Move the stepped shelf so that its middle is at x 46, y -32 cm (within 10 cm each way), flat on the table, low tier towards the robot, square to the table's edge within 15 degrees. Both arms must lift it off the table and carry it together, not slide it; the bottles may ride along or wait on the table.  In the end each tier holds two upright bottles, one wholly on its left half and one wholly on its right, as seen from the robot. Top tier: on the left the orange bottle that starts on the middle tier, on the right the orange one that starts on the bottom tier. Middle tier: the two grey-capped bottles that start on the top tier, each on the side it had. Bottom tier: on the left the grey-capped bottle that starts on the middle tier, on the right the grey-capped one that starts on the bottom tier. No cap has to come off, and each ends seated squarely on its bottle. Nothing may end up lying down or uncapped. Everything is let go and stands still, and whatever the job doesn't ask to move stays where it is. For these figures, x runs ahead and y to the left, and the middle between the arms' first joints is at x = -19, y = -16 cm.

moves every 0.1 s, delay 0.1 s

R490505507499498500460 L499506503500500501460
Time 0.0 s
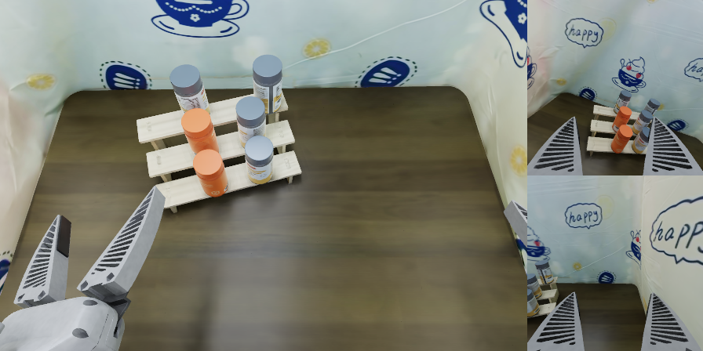C564 R589593286498535593600501502119e569551125 L458593286498536593594469514119e477551123

R481509514498496501460 L498512505500501501460
R475512519497494501460 L497515508500501502460e474511504
R473512522496494501461 L498515509501501502460e467511504
R471512523497494501469 L499516509501502503468
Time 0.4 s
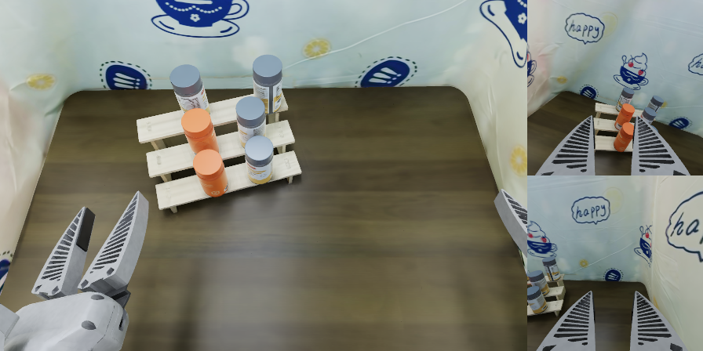C564 R581597291492539592600502507055e572559129 L458598287497536593595471514055e473554124

R482505516499496500493 L499510506500502501492
R483508515499496500500 L497511508500501501500e479508506
R477513517497495500500 L498517509500502502500e476510508
R473516521497494500500 L497520510501502503500
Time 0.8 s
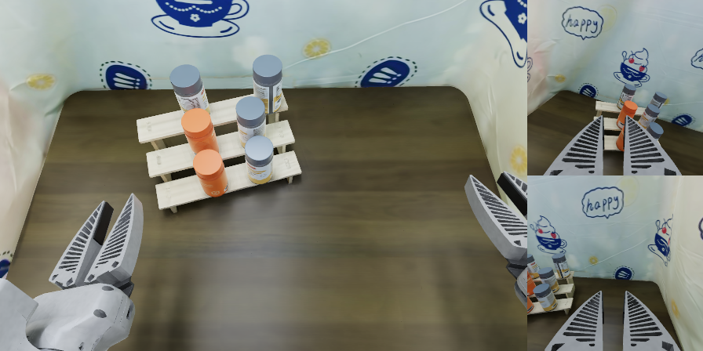C564 R572601298486542590599504514035e575570138 L457604290499537593595473512034e465558126

R483509516499496500500 L498512508
R483510515499496500500 L498513509501501502500
R477515516499495500500 L498517510500502503500e487511510
R473518519499494500500 L498520511500502503500e487513512
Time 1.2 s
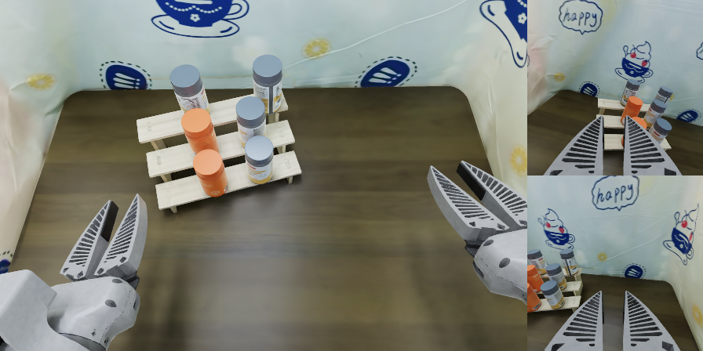C564 R563606304480544587598505520035e577579147 L455611293499536593596476511034e461562129

R482512514499496500500 L498512508
R483513514499496501500 L498512509501501501500
R478518516500495501500 L498516510501502502500
R473520518500494501500 L497520511501502503500
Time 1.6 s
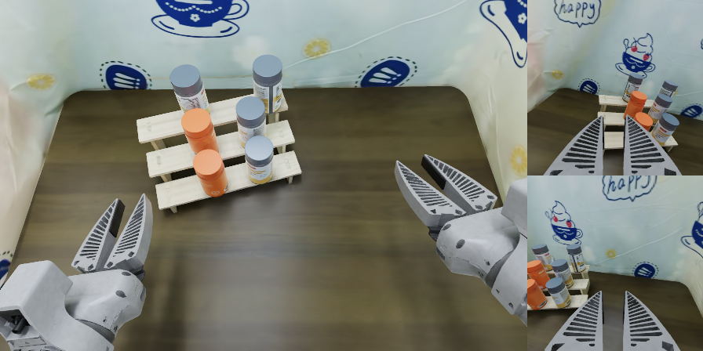C564 R556611309475545586597506525035e578583154 L454616296499536593597478509034e457565133

R482511514501496501500 L498513508
R483511514501496501500 L499512509501501501500
R477517515501494501500 L499516510500502502500
R473521517501494502500 L498520511500502503500
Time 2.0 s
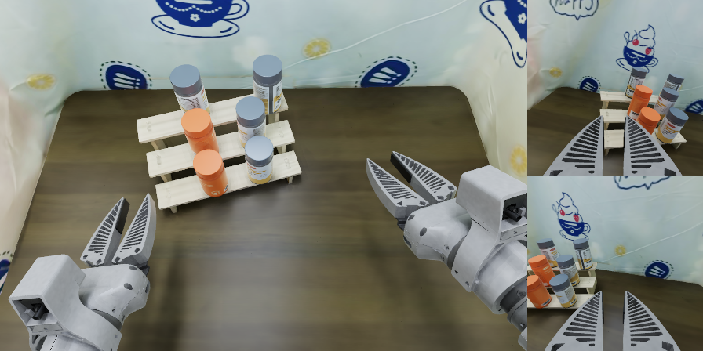C564 R547620315468545583594507532035e579587161 L453624299500536593598481508034e456569137

R482513513501496501500 L499512509
R483513512502496502500 L499512509501501501500
R478518514502495502500 L499516510501502502500
R475524515502494502500 L498520511501502503500
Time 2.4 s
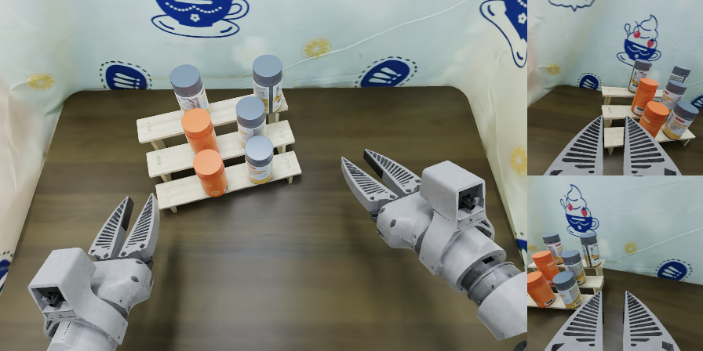C564 R539627320462543582592509538035e579589166 L451631302500537593598484506034e454573141

R483514512502496502500 L499513509
R484515511502496502500 L499512509501502501500
R479519512503495503500 L499515509501502502500
R480521513503495503500 L498516509
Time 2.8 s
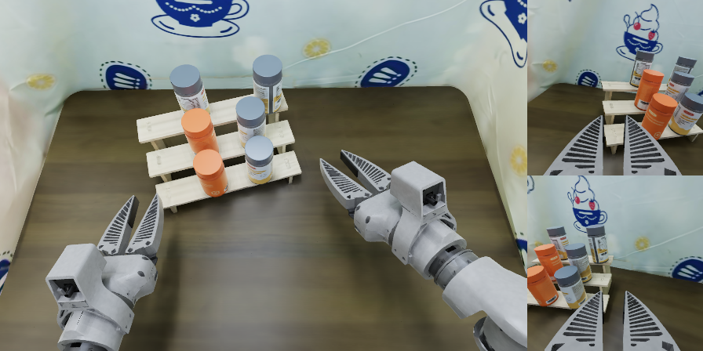C564 R531636324456541580589510544035e579591172 L450638306501536593599486504034e452576145

R484516511502496502500 L499512508500501502500
R487512509502496501500 L500509507
R488509508502497502500 L501507506
R490507507501498502500 L501506505501502501500
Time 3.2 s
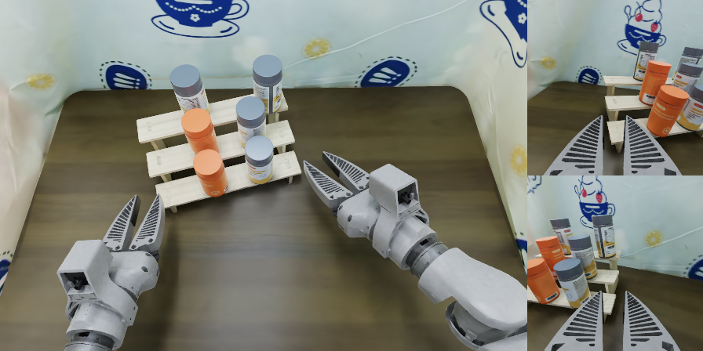C564 R525643327450538578586511549035e579593177 L449643308501537593599488504034e451579149

R491505506 L501504504
R493503505501498501500 L500503503
R494503504 L500502503
R495502503 L500502503
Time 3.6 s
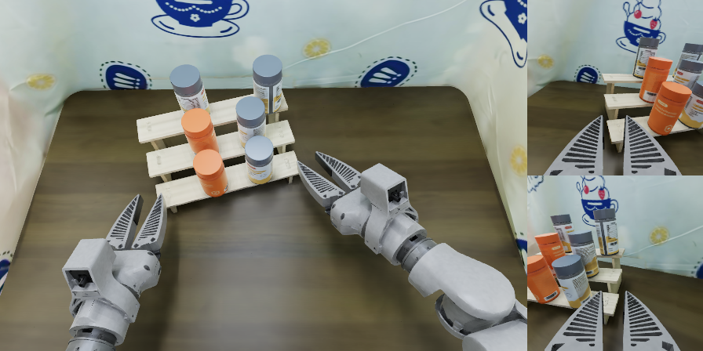C564 R523646329448537577585512551035e579593180 L449645309502536593599489502034e451579151

R495502503501499501500 L500502503
R495501503 L501502502
R494502503501499501500 L501501502
R495500502 L501500502
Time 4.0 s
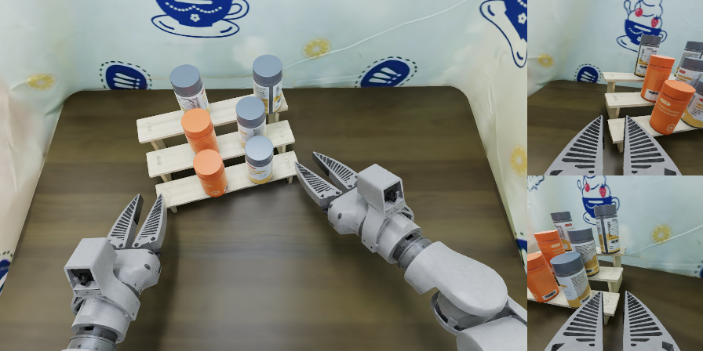C564 R522648330447536577584512552035e578593182 L449647310502536593599489502034e450580152

R497499501 L501500501
R498497501 L501499501
R498497501 L501499501
R498498501 L502499501
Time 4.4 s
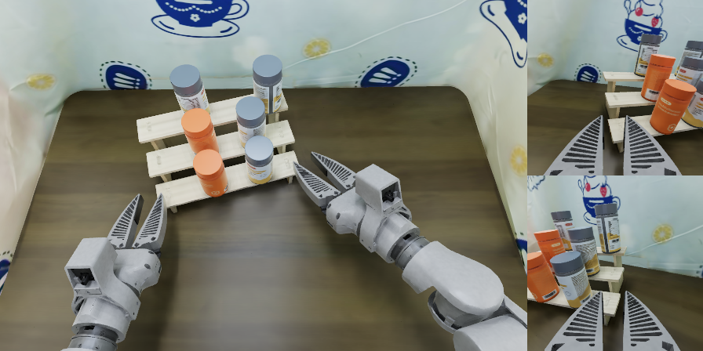C564 R521648330447536577584512553035e578594183 L449647310502536593599489502034e450581152

R498498501 L502499501
R498498500
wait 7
R495505507 L500504509
R490509514 L501508518
R487510520 L502510524
R487510523 L501510525
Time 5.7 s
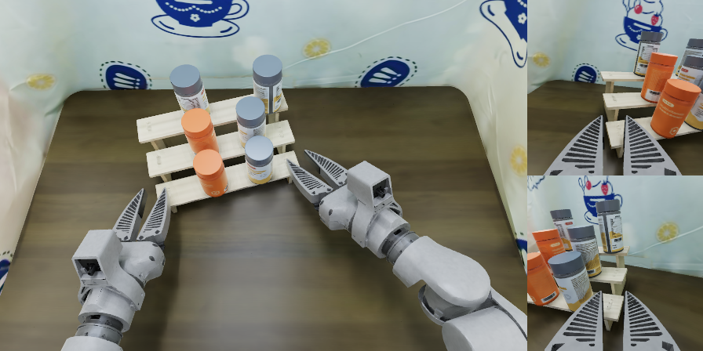C564 R518649332446535577584513553035e577594185 L450649313503536593599489501034e450582155

R489508521 L499509522
R491507519 L498508520500499501500
R492506517 L499507517
R493506516 L499505517
